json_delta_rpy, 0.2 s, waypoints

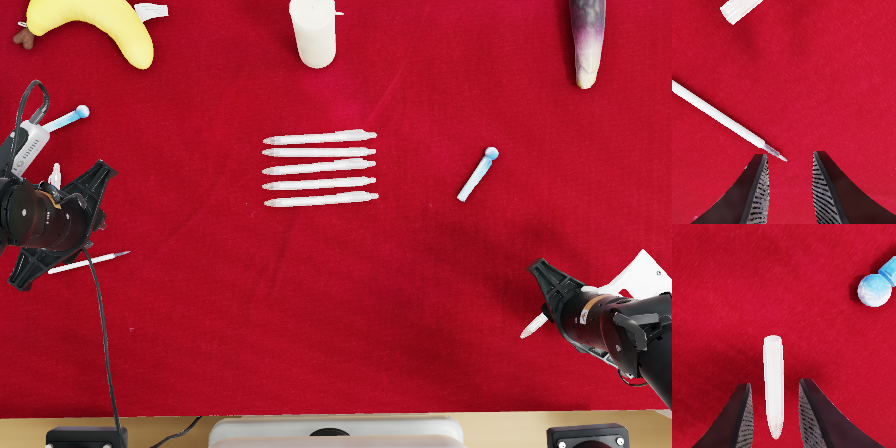R 183 -286 47, -1 0 -100, -76 -65 1, 21. L 293 293 76, -4 -1 -100, 80 -60 -3, 20. Camera 257 -10 853, 5 0 -100, -2 -100 -1

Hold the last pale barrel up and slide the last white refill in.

{"right": {"position": {"x": 0.1, "y": 0.0, "z": 0.2}, "grip": 0.22}, "left": {"position": {"x": -7.2, "y": 16.8, "z": -4.1}, "rotation": {"roll": 0.4, "pitch": -1.0, "yaw": 12.9}, "grip": 0.21}}
